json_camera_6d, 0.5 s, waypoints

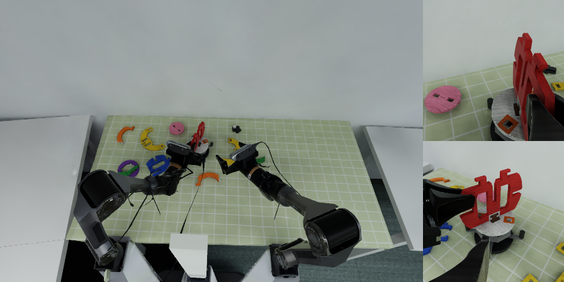R 70 40 901, -53 -47 71, 83 -45 32, 98. L -79 17 954, 35 -61 72, 93 32 -18, 11. Camera 944, 2 -55 -83
{"right": {"position": [0.070, 0.040, 0.901], "rotation": [-0.171, -0.754, -0.635, 0.832, -0.455, 0.317], "gripper": 0.098}, "left": {"position": [-0.079, 0.017, 0.954], "rotation": [0.119, -0.729, -0.674, 0.931, 0.318, -0.180], "gripper": 0.011}}

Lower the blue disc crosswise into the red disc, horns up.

{"right": {"position": [0.070, 0.040, 0.901], "rotation": [-0.171, -0.753, -0.636, 0.832, -0.456, 0.316], "gripper": 0.098}, "left": {"position": [-0.081, 0.022, 0.948], "rotation": [0.119, -0.729, -0.674, 0.930, 0.319, -0.180], "gripper": 0.015}}
